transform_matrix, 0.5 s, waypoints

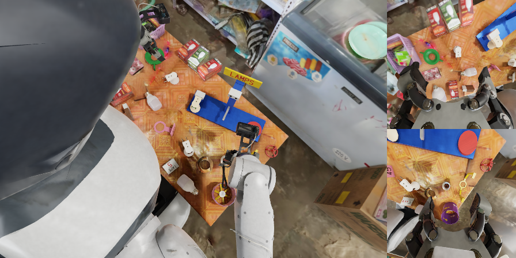R 334 -218 175, 34 18 -92, 50 -86 2, 91. L 410 297 231, 44 -16 -88, -34 -94 0, 121. Camera 128 -177 925, 20 19 -96, 71 -71 1
right matrix: 0.793 0.504 0.343 0.334 0.473 -0.863 0.175 -0.218 0.385 0.024 -0.923 0.175; gripper: 0.091
left matrix: 0.832 -0.341 0.437 0.410 -0.301 -0.940 -0.161 0.297 0.466 0.003 -0.885 0.231; gripper: 0.121

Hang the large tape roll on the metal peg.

right matrix: 0.569 0.816 0.100 0.239 0.804 -0.577 0.141 -0.148 0.173 0.000 -0.985 0.049
left matrix: 0.831 -0.342 0.439 0.410 -0.301 -0.940 -0.162 0.297 0.467 0.002 -0.884 0.232
